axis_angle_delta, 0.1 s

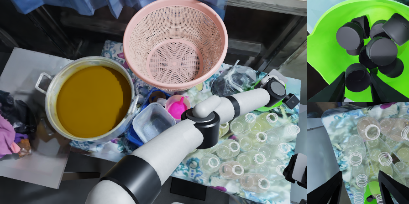R 179 -228 274, -7 4 -100, 24 97 2, 48. L 516 -198 78, 31 -10 -95, -78 54 -31, 33. Camera 122 84 919, 28 16 -95, 21 -97 -10

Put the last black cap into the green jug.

right position: 0.0 0.0 0.0; rotation: 0.79 0.56 -0.26 0.1; gripper: 4.9
left position: -0.1 -0.3 -0.2; rotation: -0.80 0.04 -0.60 0.6; gripper: 2.8
